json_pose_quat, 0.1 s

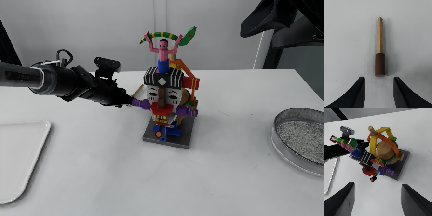R 295 -164 352, 62 43 -66, 18 -90 -40, 50. L 547 112 49, 66 -27 -70, -39 -92 -1, 32. Camera -2 -21 470, 76 1 -65, 0 -100 -1
{"right": {"position": [0.295, -0.164, 0.352], "rotation": [0.228, -0.910, -0.015, -0.345], "gripper": 0.050}, "left": {"position": [0.547, 0.112, 0.049], "rotation": [0.074, 0.904, -0.186, 0.378], "gripper": 0.032}}

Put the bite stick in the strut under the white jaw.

{"right": {"rotation": [0.227, -0.910, -0.015, -0.345]}, "left": {"position": [0.549, 0.108, 0.051], "rotation": [0.080, 0.903, -0.193, 0.374], "gripper": 0.033}}
